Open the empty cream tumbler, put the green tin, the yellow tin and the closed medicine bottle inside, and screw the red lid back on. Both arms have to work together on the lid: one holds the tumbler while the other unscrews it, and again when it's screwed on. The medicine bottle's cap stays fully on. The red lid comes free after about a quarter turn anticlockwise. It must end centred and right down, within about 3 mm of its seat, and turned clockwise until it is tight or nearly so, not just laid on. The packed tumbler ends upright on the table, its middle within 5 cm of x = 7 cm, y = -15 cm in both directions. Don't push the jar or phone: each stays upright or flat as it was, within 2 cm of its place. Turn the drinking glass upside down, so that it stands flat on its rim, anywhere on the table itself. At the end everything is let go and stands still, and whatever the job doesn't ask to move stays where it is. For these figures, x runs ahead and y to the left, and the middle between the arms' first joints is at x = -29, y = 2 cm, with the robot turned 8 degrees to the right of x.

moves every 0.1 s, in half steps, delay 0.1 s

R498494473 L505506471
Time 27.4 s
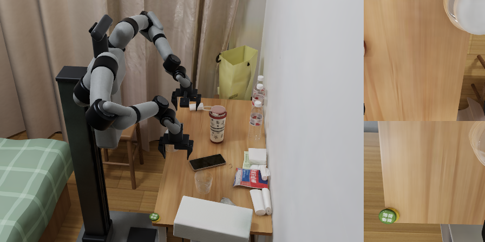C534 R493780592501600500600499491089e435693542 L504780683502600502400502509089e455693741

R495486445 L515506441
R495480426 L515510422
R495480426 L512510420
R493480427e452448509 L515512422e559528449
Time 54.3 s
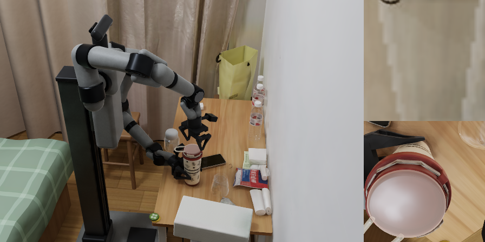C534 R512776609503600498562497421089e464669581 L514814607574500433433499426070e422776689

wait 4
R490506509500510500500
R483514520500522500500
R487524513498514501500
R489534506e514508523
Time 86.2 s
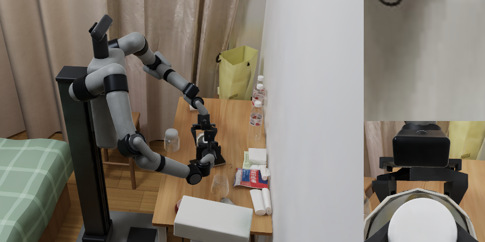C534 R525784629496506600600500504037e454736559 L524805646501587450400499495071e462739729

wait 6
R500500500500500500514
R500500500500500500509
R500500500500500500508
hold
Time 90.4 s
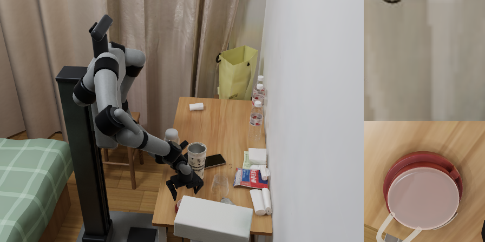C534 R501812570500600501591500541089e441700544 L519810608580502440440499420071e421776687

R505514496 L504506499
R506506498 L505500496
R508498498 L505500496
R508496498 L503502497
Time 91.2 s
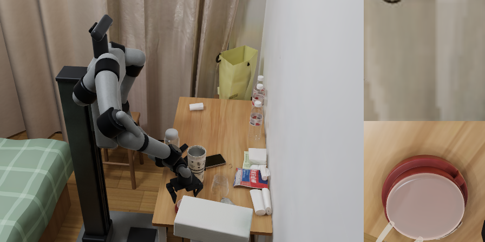C534 R502815570500600501591500541089e442702545 L519814608580501440440499420071e423776685

L500506500
L497504499
L498504501
hold
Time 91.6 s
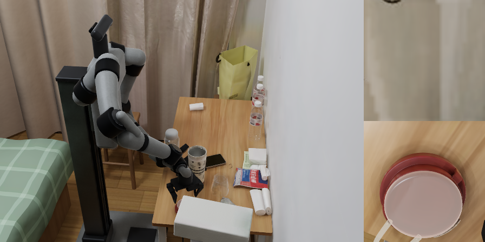C534 R502815570500600501591500541089e442702545 L520814608580501439439500420071e424776686

L498504501
L498504501
hold
R501508497500498500500
R503516495500496500500
R501526497
R499532503
R500534506
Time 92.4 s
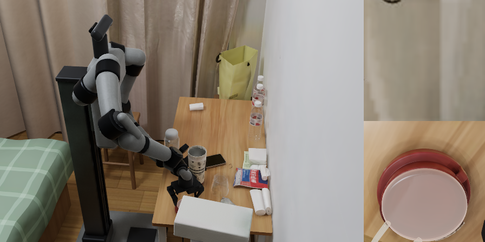C534 R502818568500600500591500542089e443704545 L520814608580500440440500420071e424776686

R499534504
R502520506502498499460
R499506504502498499460
R501500504500500500460
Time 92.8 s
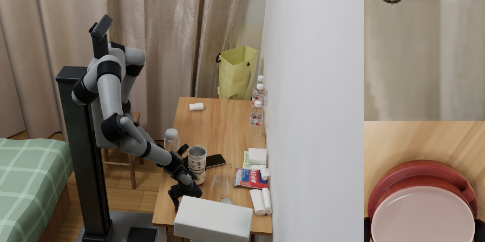C534 R502823569500600500591500542076e445708546 L520814608580500440440500420071e424776686

R503500501500500500460
R501500502500500500460
R501498502500500500460
R501464502500496500490
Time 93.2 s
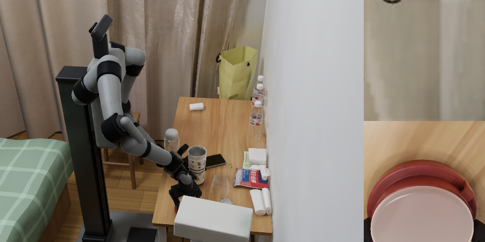C534 R502824569500600500591500542072e445708546 L520814608580500440440500420071e424776686

R500428506500494500490
R507400517499492498490
R511396522497492499490
R508396533500492500490
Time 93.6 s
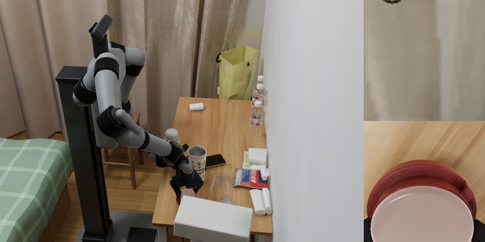C534 R504809572501600500589499547072e442699545 L520814608580500440440500420071e424776686

R510394537499494498490
R510394537497494499490
R510396537498494501490
R513404540498494501490
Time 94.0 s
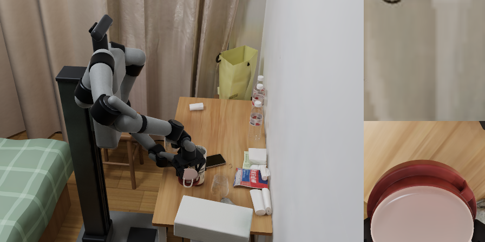C534 R506789580501600500586499551072e438689545 L520814608580500440440500420071e424776686

R517408545499494498490
R520424561499492498490
R522438569499492498490
R520454575499492498490
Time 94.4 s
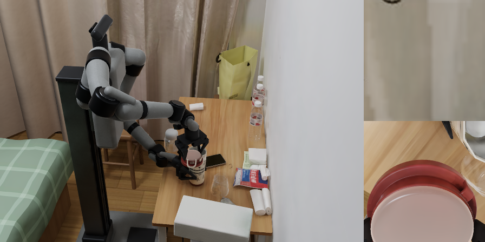C534 R509772589502600499584499554072e438683546 L520814608580500440440500420071e424776686

R518464574500492500490
R512476557500494500490
R512482551500494500490
R510484545
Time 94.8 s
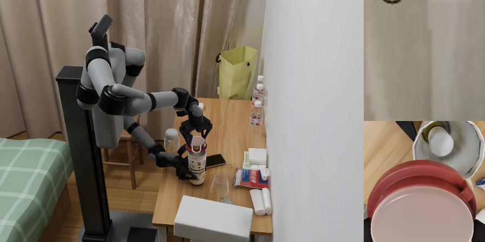C534 R513766602503600499581498558072e445683549 L520814608580500440440500420071e424776686

R512484543500496500490
R508488533
R504494518
R502504506
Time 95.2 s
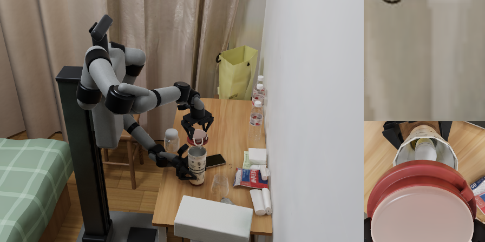C534 R515764610503600500579498561072e449684552 L520814608580500440440500420071e424776686

R503512501
R502516499
R500516500
R499516498
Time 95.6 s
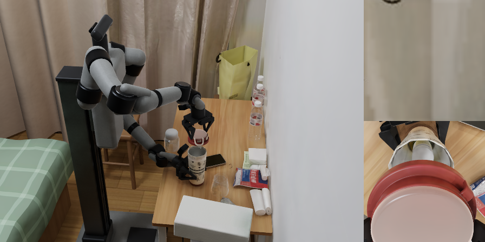C534 R515764611503600499580498560072e450684552 L520814608580500440440500420071e424776686

R500516500
R500516500
R500514500
R498512501
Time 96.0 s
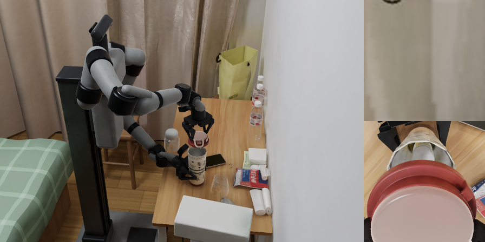C534 R516767611503600499580498560072e451686552 L520814608580500440440500420071e424776686

R498508501
R500506500
R500504500
hold
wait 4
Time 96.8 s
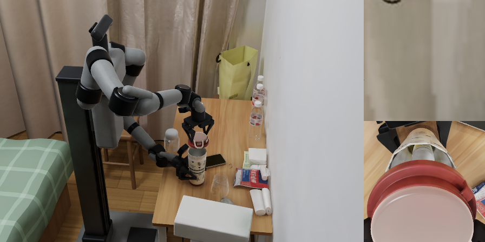C534 R515768611503600499580498560072e452685553 L520814608580500440440500420071e424776686

Re502474514
Re505448530
R505490503e505436541
R512484505e505432547
R504494499e504432553
